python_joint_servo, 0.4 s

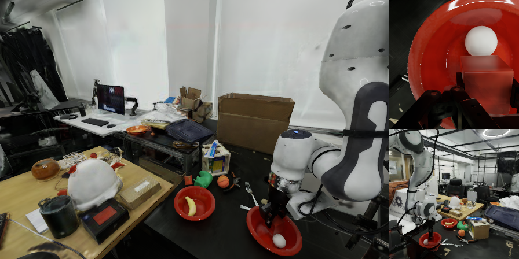R joints 3 45 -2 -138 -37 182 61, 404 63 66, -4 0 -100, 41 91 -1, 46. Camera 331 521 563, 69 -63 -36, -67 -74 1
arm.servo_j([0.048, 0.777, -0.032, -2.412, -0.643, 3.178, 1.072])
arm.gripper.move(0.046)

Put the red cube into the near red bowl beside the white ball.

arm.servo_j([0.110, 0.870, -0.083, -2.342, -0.646, 3.243, 1.087])
arm.gripper.move(0.027)
